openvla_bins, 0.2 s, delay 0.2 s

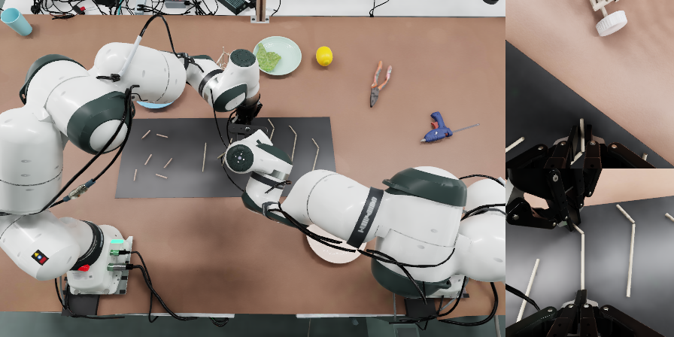R -17 -55 1093, 5 -9 99, 99 9 -4, 3. L -22 -168 1137, 0 36 93, 77 -59 23, 15. Camera 1017, 0 -36 -93

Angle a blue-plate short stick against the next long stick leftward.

128 128 128 128 128 128 0 126 118 108 128 128 128 44
